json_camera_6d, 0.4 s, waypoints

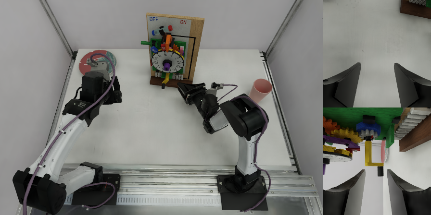R 95 -97 1015, -42 -77 49, 13 48 87, 41. L -204 -52 886, 11 -40 91, 99 -4 -14, 59. Camera 962, -1 -50 -87
{"right": {"position": [0.095, -0.097, 1.015], "rotation": [0.899, -0.426, 0.101, 0.131, 0.483, 0.866], "gripper": 0.041}, "left": {"position": [-0.204, -0.052, 0.886], "rotation": [-0.092, -0.915, -0.392, 0.989, -0.039, -0.142], "gripper": 0.059}}

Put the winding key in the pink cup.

{"right": {"position": [0.083, -0.104, 1.012], "rotation": [0.834, -0.499, 0.234, 0.042, 0.481, 0.876], "gripper": 0.040}, "left": {"position": [-0.234, -0.029, 0.887], "rotation": [0.022, -0.954, -0.298, 0.994, 0.051, -0.091], "gripper": 0.060}}
